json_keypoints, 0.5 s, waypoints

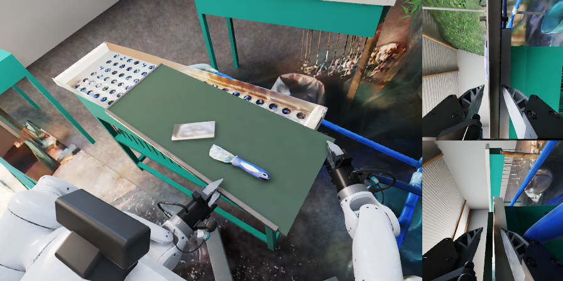R 576 -152 39, 79 61 -3, -5 2 -100, 33. L 326 96 59, 98 -22 -4, -4 2 -100, 34. Camera 66 -187 744, 45 44 -78, 47 -85 -21
{"right": {"points": [481.0, -225.1, 41.9, 577.2, -152.2, 65.2, 574.4, -151.0, 12.2]}, "left": {"points": [209.4, 122.3, 64.2, 325.4, 96.8, 32.5, 327.4, 95.8, 86.3]}}

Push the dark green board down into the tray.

{"right": {"points": [409.5, -268.2, 45.8, 505.5, -195.1, 69.5, 502.8, -194.0, 15.6]}, "left": {"points": [170.8, 171.1, 80.0, 283.2, 153.5, 33.3, 292.1, 152.2, 86.9]}}
